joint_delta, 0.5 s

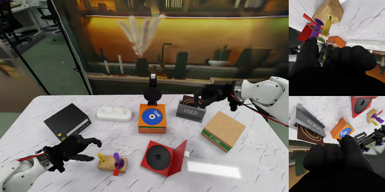R joints -31 -22 19 -78 9 -32 28, 476 -268 233, -38 80 -47, -91 -23 34, 0, tips 14 -142 183, 12 -160 185, 10 -130 121, 20 -128 110, 29 -125 98. L joints 122 -40 -92 -104 39 -37 11, 312 191 131, -21 -75 -62, 96 -27 0, 40, tips -48 131 184, -46 191 185, -16 137 116, -2 136 108, 9 134 100. Camera 74 -30 702, 71 1 -71, -1 -100 -2

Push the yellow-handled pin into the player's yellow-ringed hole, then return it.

Rt500500500i500500500 L486477525523533498517498t500500500i500500500
